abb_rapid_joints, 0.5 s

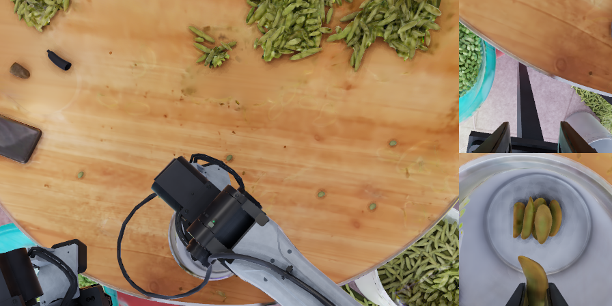R joints 49 113 94 -64 -3 32, 259 91 117, 5 13 -99, 30 -95 -11, 13. L joints 26 56 52 -79 7 10, 145 268 154, 16 -6 -98, 27 -96 10, 32. Camera 192 28 836, 26 6 -96, 2 -100 -6
T_ROB_R: MoveAbsJ [48.8,112.5,94.0,-63.9,-2.8,31.8], vmax, fine, tool0;
T_ROB_R: g_MoveTo 13.0;
T_ROB_L: MoveAbsJ [26.4,56.2,51.8,-78.6,7.4,10.2], vmax, fine, tool0;
T_ROB_L: g_MoveTo 31.6;

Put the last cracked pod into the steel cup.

T_ROB_R: MoveAbsJ [50.7,115.4,88.2,-50.4,-3.2,37.1], vmax, fine, tool0;
T_ROB_R: g_MoveTo 9.8;
T_ROB_L: g_MoveTo 32.4;
